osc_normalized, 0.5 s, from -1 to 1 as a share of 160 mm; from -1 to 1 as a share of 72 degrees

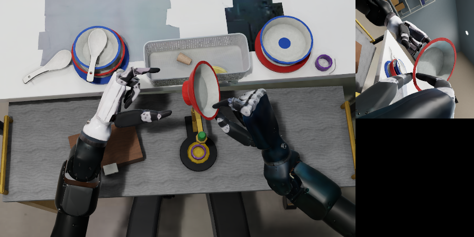R 430 -58 195, 38 93 -4, 41 -13 90, 3, tips -3 101 165, -3 132 174, -13 98 123, -34 102 116, -48 104 110. L 452 52 213, -5 -100 -3, 77 -6 64, 73, tips 0 103 136, 1 201 133, 10 127 91, 27 127 89, 49 130 87. Camera 172 20 1004, 28 -1 -96, -4 -100 0

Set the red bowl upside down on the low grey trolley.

[-0.034, 0.146, -0.079, 0.327, 0.186, -0.002, 1.00, 0.000, 0.000, 0.000, 0.000, 0.000, 0.000, 0.000, 0.000, 0.000, 0.000, 0.000, 0.000, 0.000, 0.000, 0.000, -0.002, -0.006, -0.001, 0.002, 0.000, -0.001, -0.84, 0.000, 0.000, 0.000, 0.000, 0.000, 0.000, 0.000, 0.000, 0.000, 0.000, 0.000, 0.000, 0.000, 0.000, 0.000]
